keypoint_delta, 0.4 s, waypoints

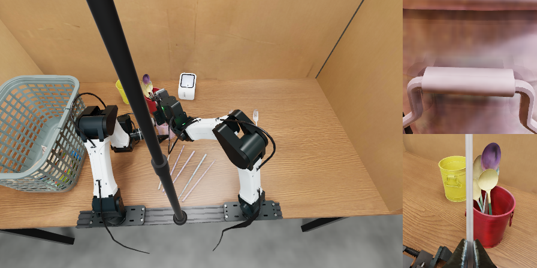R -178 672 584, -55 33 77, 81 -1 59, 4. L -171 817 564, 92 14 36, 37 -2 -93, 88. Camera 852, 1 84 55, 100 -1 0

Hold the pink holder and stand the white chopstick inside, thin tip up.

R503524494513509507507509500 L500500500498501505502500495
